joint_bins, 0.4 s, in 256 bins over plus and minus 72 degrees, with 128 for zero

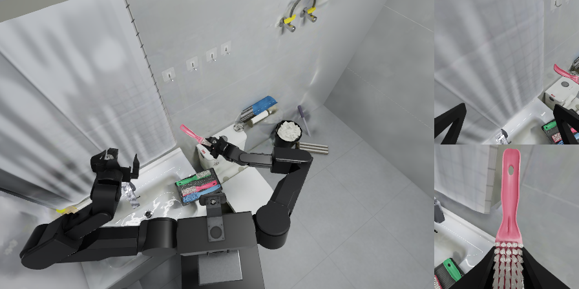R joints -68 36 84 -115 -57 -22 22, 462 18 372, 60 75 -27, 80 -56 22, 29. L joints -9 -103 72 141 93 45 -81, 265 308 680, 93 0 -36, -11 -96 -28, 99. Camera -119 -8 1383, 49 -3 -87, -10 -100 -2

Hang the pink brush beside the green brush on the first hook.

124 112 117 126 136 90 132 40 128 128 128 128 128 128 128 253
